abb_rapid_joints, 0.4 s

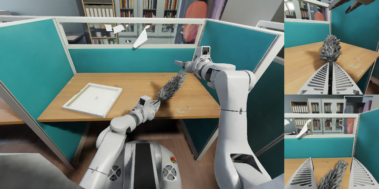R joints -74 -3 5 -131 3 -67 3, 451 -263 280, 97 0 -26, 0 -100 0, 119. L joints 100 -2 18 -115 13 25 -23, 296 -90 79, 77 -58 -27, -61 -80 0, 8. Base. Camera -230 25 561, 78 -2 -62, -1 -100 2
T_ROB_R: MoveAbsJ [-73.6,-3.4,4.8,-130.7,2.8,-66.6,3.4], vmax, fine, tool0;
T_ROB_R: g_MoveTo 119.2;
T_ROB_L: MoveAbsJ [100.0,-2.1,18.5,-115.0,13.4,25.1,-23.2], vmax, fine, tool0;
T_ROB_L: g_MoveTo 8.5;
Set_base [0.0,0.0,0.0];

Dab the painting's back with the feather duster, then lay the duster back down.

T_ROB_L: MoveAbsJ [97.9,-1.8,19.3,-103.5,12.0,15.8,-20.1], vmax, fine, tool0;
T_ROB_L: g_MoveTo 0.0;
Set_base [0.0,0.3,0.0];
